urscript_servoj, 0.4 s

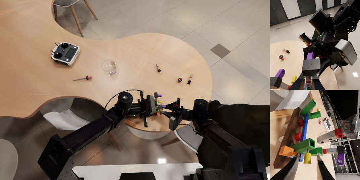R joints 1 87 36 19 -62 -93, 333 -146 124, 35 90 -26, 53 4 84, 30. L joints -42 102 65 20 39 26, 319 -111 192, 14 -96 -24, -97 -9 -21, 10. Camera 48 6 877, 48 -1 -88, -3 -100 -1
servoj([0.0211, 1.5270, 0.6226, 0.3397, -1.0865, -1.6232]) # right
rq_move(169) # right
servoj([-0.7359, 1.7832, 1.1418, 0.3449, 0.6857, 0.4526]) # left
rq_move(226) # left

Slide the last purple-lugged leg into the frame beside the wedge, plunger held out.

servoj([0.0223, 1.5270, 0.6222, 0.3395, -1.0809, -1.6216]) # right
rq_move(255) # right
rq_move(255) # left
